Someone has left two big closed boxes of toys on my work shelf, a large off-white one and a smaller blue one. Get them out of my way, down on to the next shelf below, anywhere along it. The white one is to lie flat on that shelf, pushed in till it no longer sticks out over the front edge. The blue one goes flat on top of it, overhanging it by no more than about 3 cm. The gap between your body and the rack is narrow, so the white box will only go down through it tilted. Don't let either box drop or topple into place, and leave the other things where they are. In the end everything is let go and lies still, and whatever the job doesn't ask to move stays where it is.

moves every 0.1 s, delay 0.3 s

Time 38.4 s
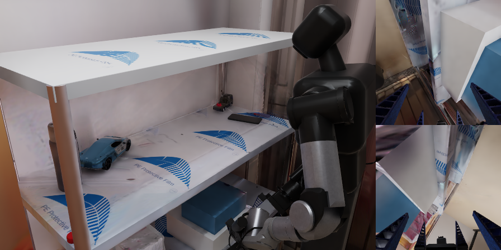C522 R576733534426564480563554444103e668637565 L549734504489577562437446556102e583635420

hold
hold
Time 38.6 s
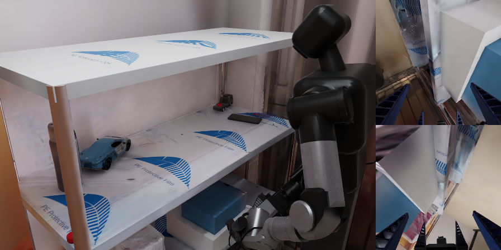C522 R576733534426564480563554444103e668637565 L549734504489577562437446556102e583635420

hold
hold
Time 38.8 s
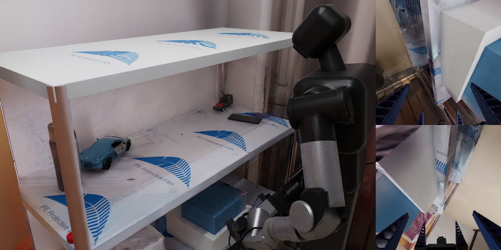C522 R576733534426564480563554444103e668637565 L549734504489577562437446556102e583635420

hold
hold
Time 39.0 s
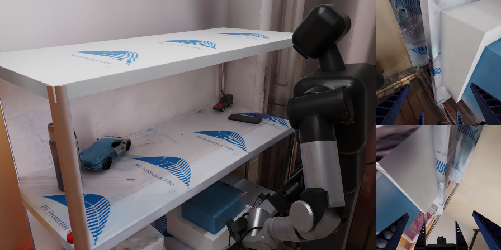C522 R576733534426564480563554444103e668637565 L549734504489577562437446556102e583635420

done
